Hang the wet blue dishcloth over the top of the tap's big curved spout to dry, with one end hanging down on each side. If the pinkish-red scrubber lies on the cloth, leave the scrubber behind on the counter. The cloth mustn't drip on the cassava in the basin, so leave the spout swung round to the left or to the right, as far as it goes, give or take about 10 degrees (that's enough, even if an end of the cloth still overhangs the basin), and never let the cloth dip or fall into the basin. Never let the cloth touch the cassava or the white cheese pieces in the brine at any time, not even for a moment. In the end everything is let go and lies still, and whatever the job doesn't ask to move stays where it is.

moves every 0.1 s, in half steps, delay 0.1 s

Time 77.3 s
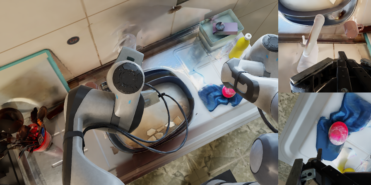C572 R608788355501600500414501552088e588652262 L488734337487594532409502458000e483650200

R504504511501506503500 L494494513
R502500510501506503500 L491494509
R500498509 L492492507
R500498509 L493492505
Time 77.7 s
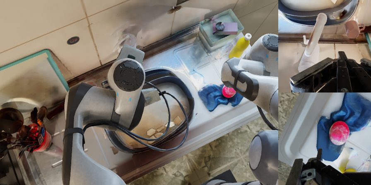C572 R608789355501600500415501553088e588652263 L488734339487594532409502458000e483650201

R501498507 L495494506
R500500504 L497496505
hold
hold
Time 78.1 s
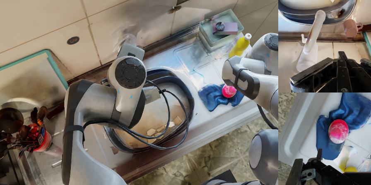C572 R609788356500600500416500555088e588652264 L487733339485594531410500457000e482650202

hold
hold
hold
hold
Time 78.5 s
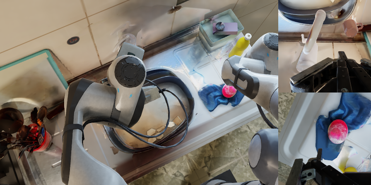C572 R608789356500600500416500554088e588652264 L487733340486594531410500457000e482650203

hold
R501512498 L503510499
R501526498 L504518500
R501556498 L513538502
R503582499 L518558504
R504582500 L520558505
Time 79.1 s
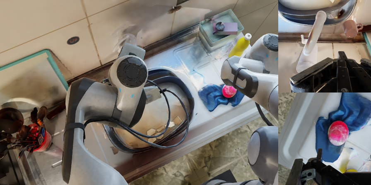C572 R608792356500600499417500556088e588653267 L488735340485594530410499456000e482650204

R505592498 L531554506
R504594495 L539546507
R504576497 L538534505
R504572497 L555524506
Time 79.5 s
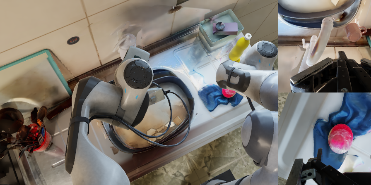C572 R608805356499600499417500556088e587658277 L491742340485594530410499456000e480651207

R504568500 L570516507
R505564503 L585508512
R506562505 L595504519
R506552505 L594504525
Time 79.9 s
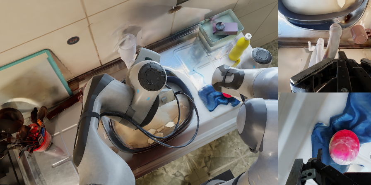C572 R608815355499600499417500556088e587662284 L500744341484594531410499456000e480652210

R505542507 L593506533
R505526507503496499467 L587508544
R505512507503494499467 L586508552
R505502507504494500460 L581510563495502496500
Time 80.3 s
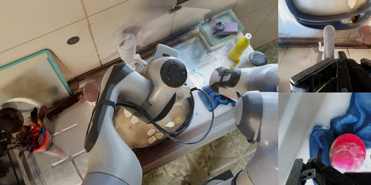C572 R608822355499600498417501556080e588666290 L512743345483593532410499456000e479654217

R506496505505496498460 L578510569495502496500
R505496503505496498460 L571510579
R504496502504496497460 L567512583
R503498499503496499460 L556512582
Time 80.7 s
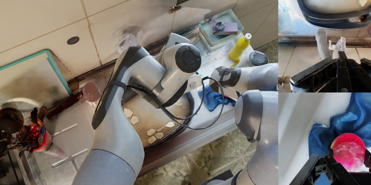C572 R608822356499600499417500555053e588666290 L521743354484594531410499456000e478660229

R502498496501498498460 L549512579
R503498495 L539510567
R501498494 L533508556
R501480494 L527506540
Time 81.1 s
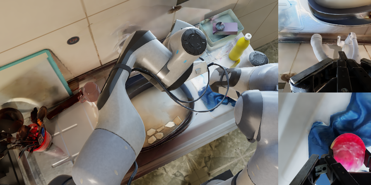C572 R608822356500600500416500554053e588666290 L525744364485594530411500455000e478667239

R500464496 L524504529
R500440496 L521498508
R496424494 L520492494501506503500
R494418490 L519490485501506503500
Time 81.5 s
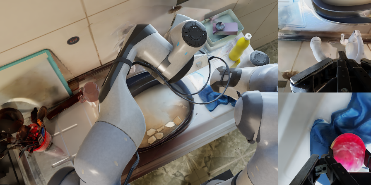C572 R610820357500600501416500555053e587665289 L526745368486594530411501454000e479670244

R493430488 L517490484501506503500
R494446486 L515484474501506503500
R494462484 L512480466501508503500
R496472485 L512478461501508503500
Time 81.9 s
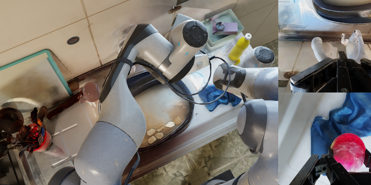C572 R609812357499600502416498554053e587661283 L527744368486594530411501455000e479670243

R495476487 L510480456501508503500
R497476488 L509482453499508502500
R497476488 L507486452499508502500
R499474488 L506488452498508499500
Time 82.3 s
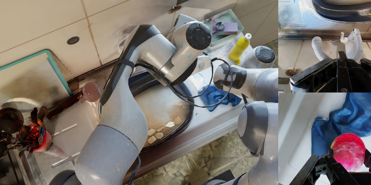C572 R609810357499600502416499554053e587660281 L527741367485593532410500456000e480668241

R499474488 L506492454498508499500
R496476489 L507496459497506496500
R496478489 L508498464497506496500
R496480489 L511502468497506496500
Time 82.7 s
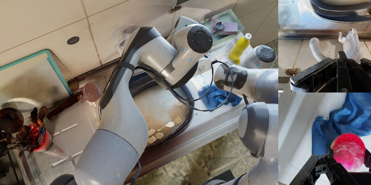C572 R609809357499600502416499554053e587660281 L527739364484593532410500456000e479666239

R497482488 L512502470497506496500
R499482488 L514502471497506496500
R498484490 L513502473497506496500
R498486495 L508500475498506499500
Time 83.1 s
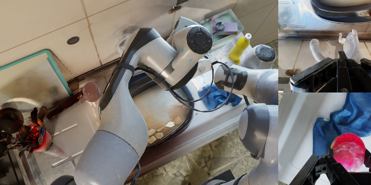C572 R609808356500600500416500554053e587659280 L527739363485593532410501456000e479666238

R499492497 L501500479
L497502488
L498502495
R502506501 L499504502
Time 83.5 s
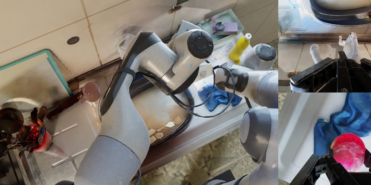C572 R608806355500600500416500554053e587658277 L528739360486594532409500458000e480664235

R501506503 L499504506
R501504503 L501502507
R501504503 L502502505
R501504503 L505500504
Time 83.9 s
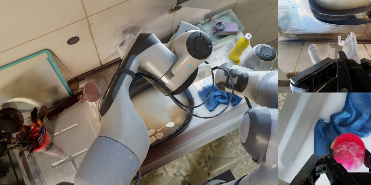C572 R608806355500600500416500554053e587658277 L527739360485594532409500458000e480663235

R501504503 L506500505
R501504503 L506500505
R501504503 L506500505
R501504503 L506500505
R493506510500496500490 L497498501504506497514
R485506517500490500490 L487496496505510498500
R464508538500478500490 L459492483512522497512
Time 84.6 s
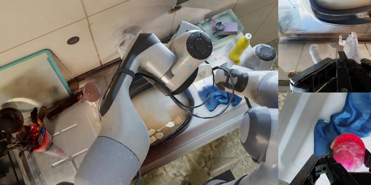C572 R608807355500600500416500554053e587658278 L528739361487593533409501460007e479663234

R445510558502468501490 L432488465520530496500
R454510553502472501490 L430488457518524500500
R450514558499468502490 L416486440521524503509
R448516562497464501490 L420484431522528504509
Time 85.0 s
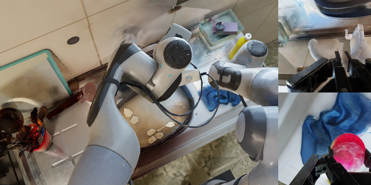C572 R601807361500600501410500544053e585659280 L523738362497591542404509473013e477659227

R459512553497470501490 L440490436518524504508
R452512559497468501490 L427492434519526507509
R445514564497464501490 L426492433522528506509
R453512555499468502490 L437494443517524506509
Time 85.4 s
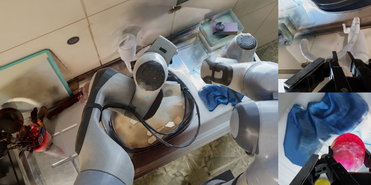C572 R594808368500600500405500530053e583662284 L515735357507586551402514490027e478653215

R446514561499466502490 L435498446516520508509
R445518564497462501490 L442496450514518507509
R458514551497470501490 L459498460511512505509
R465530545497476501490 L461498461511512505500
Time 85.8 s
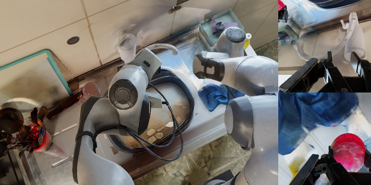C572 R585809375500600501401500514053e581665289 L507733352514581557401515504040e481651206

R470546539497478501490 L464496460512516503500
R483566527497484501490 L455492456516522503509
R490556522499488502490 L456494457513520504509
R495564520502492501490 L450492452516522503508
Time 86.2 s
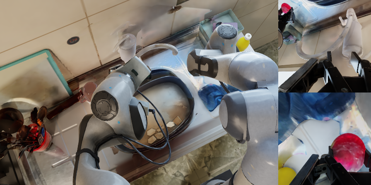C572 R581815379500600499400501506053e580669294 L501732350521576561402515514045e482650202

R498544519502494501490 L462492455514520502500
R498540517 L464492454513520502509
R497538516 L467492453511522501509
R497530516 L467492453512524499509
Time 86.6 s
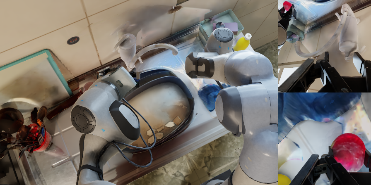C572 R581822379501600499400501505053e579674298 L494731347527571565404513525054e482649197

R495526515 L463490453512526499500
R495516515503496504523 L453488446517532497509
R497510516503496504523 L442484441521538497509
R498506514503496504536 L435482436524542496518
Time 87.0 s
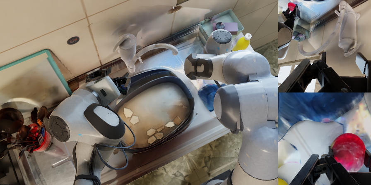C572 R581825379501600499400502505055e579676300 L487729343537565567409511540063e480649194

R498504514503496504531 L438482435524540496509
R497504512503496504518 L454486444520532496509
R497504512503496504505 L464490450515526496508
R497506510 L474494457512524497509
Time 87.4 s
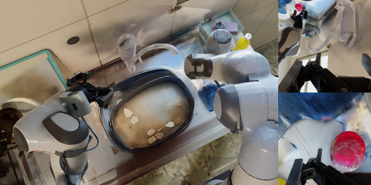C572 R581825380501600499400501503088e579676300 L477726337551556566418507557076e477649190

R498506508 L479496461511520496508
R500504504 L482496465508518497500
L483498470506514496500
L486500473505512498500
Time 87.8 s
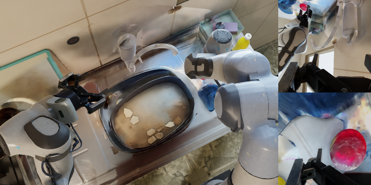C572 R581826381501600500400501502088e579676301 L472725334558551564425503566085e475649189

R496498498 L487502476504512497500
R496498498 L487504476504512497500
R496498498 L486504478503512499500
L487506481501510498500
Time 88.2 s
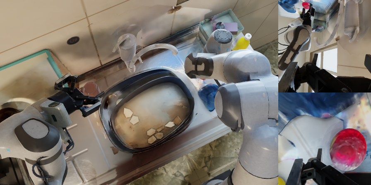C572 R581826381500600500400500503088e580677301 L470723331562547563429501570085e474649189

L492510485498506499500
L496512489497506501500
L500514491496504500500
L500514491496504500500
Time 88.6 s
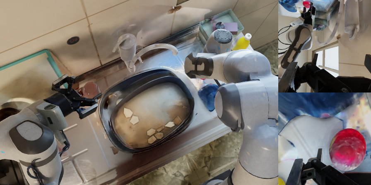C572 R581826381500600500400500503088e580677301 L469723331563546563430500571085e474649189

L500514491496504500500
L499514493495502502500
L498514495
L500512496
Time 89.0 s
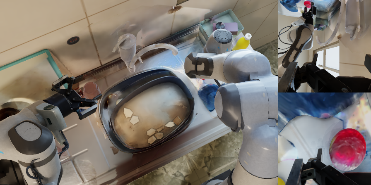C572 R581826381500600500400500503088e580677301 L469723330564546562430501572085e474649189

L502508496
L503504499
hold
hold
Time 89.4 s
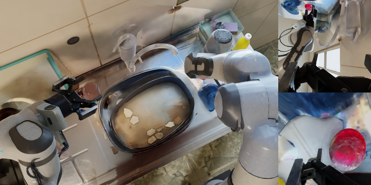C572 R581826381500600500400500503088e580677301 L469724330564547561431501572085e474649190

hold
hold
hold
hold
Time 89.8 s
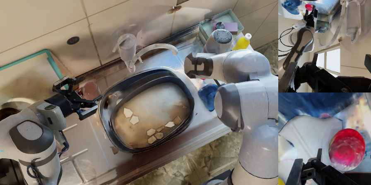C572 R580826381500600500400500503088e579677301 L469725330564547561431501572085e474649190

R503484499
R503470499
R502438496
R502410492
R503394466496490500493
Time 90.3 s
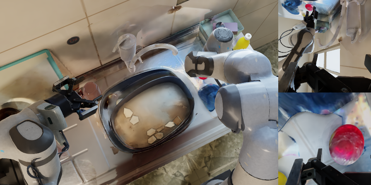C572 R581822383500600501400500503088e580674299 L469725330564547561431502572085e474649190

R505388443496482500493
R509404416496472498481
R513422400496466498487
R516442397497464496488
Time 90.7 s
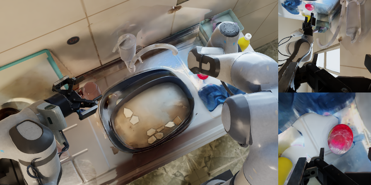C572 R580808378498600501400499494076e580666289 L469724330564547561431501572085e474649190

R521450397497462496487
R522450399498460495488
R525452407498462495488
R525454416500466496488
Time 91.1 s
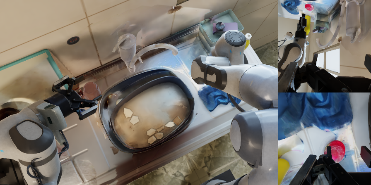C572 R581801365498600500403498476058e582658277 L469724330564547561430501572085e474649190

R522456426500470496490
R521462437498474495490
R519468447498478495500
R516472457498480495500
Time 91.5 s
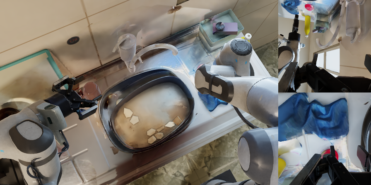C572 R582796355497600500407498463047e583653267 L469724330564547561430501572085e474649190

R516478466498484495500
R518480471499486493496
R519482474499488493500
R519482474499488493500
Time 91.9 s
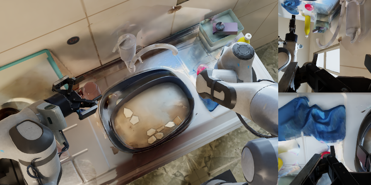C572 R582794351497600501410498456045e584652262 L469724330564547561430501572085e474649190

R519480474498490495500
R518480476498490495500
R518482480498492495500
R518484486498494495500
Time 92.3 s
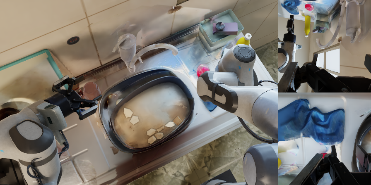C572 R583793349497600501412498453043e584651260 L469724330564547561430501572085e474649190

R516488490499496493500
R517490493499496493500
R517490493499496493500
R517490493498498495500
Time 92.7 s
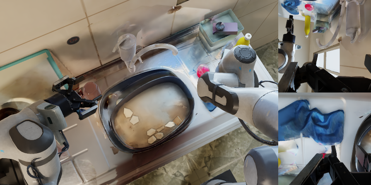C572 R583792348498600501412498452043e584651258 L469724330564547561430501572085e474649190

R514490494
R509492495
R504494497
hold
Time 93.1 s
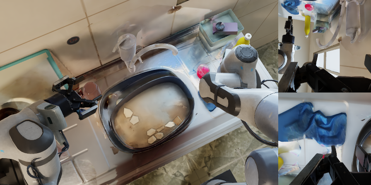C572 R585791347499600500413499451043e585651257 L469724330564547561430501572085e474649190

hold
R497504501
hold
hold
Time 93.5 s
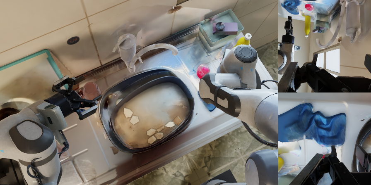C572 R585790347500600500413500451043e585650256 L469724330564547561430501572085e474649190

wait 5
R497514501
R494526499
R487556498
R480582499
R479586501
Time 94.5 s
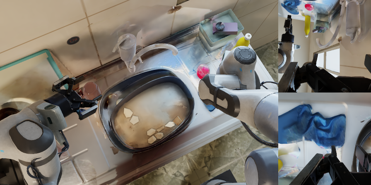C572 R585793346500600500413500451043e584651258 L469724330564547561430501572085e474649190

R475596501
R472598502500498500500
R474586503
R476584504
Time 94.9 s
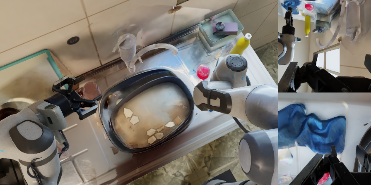C572 R582807345500600499413500450043e583654270 L469724330564547561430501572085e474649190

R480576506
R485562508
R489554510
R491546514
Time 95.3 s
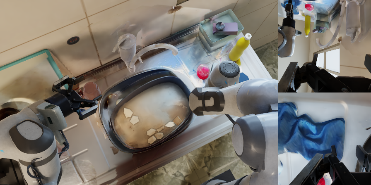C572 R580815344501600499414500449043e582658277 L469724330564547561430501572085e474649190

R492538516
R492536516
R493532514
R493532514
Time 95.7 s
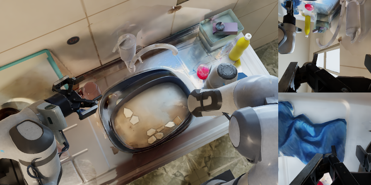C572 R580820344501600499414500449043e582660282 L469724330564547561430501572085e474649190

R494530513
R494530513
R494528513
R494524513
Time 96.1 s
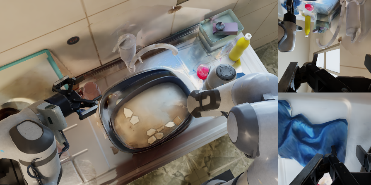C572 R580823344501600499414500449043e581662284 L469724330564547561430501572085e474649190

R495518511
R495518511
R496518509
R496518509
R496518509
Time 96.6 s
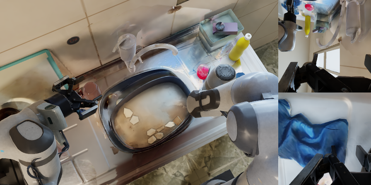C572 R580823344501600499414500449043e581662285 L469724330564547561430501572085e474649190

R496516509
R497514505
R498512504
R500512500500498500475
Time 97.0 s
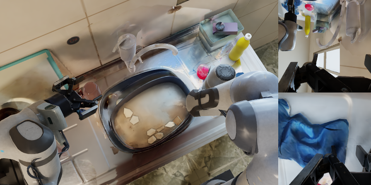C572 R579824345500600500413500451043e581663286 L469724330564547561430501572085e474649189

R498512499500498500475
R498512499500498500476
R498514490496498500491
R501514489
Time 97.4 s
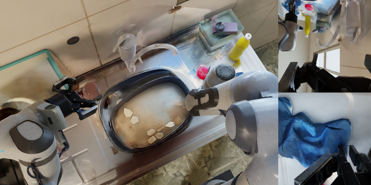C572 R579824347500600502413501451018e581663286 L469724330564547561430501572085e474649189

R503514488
R503514488
R503514488
R503514488
R503514488
R503514488
R503514488496498500482
R502514487496498500482
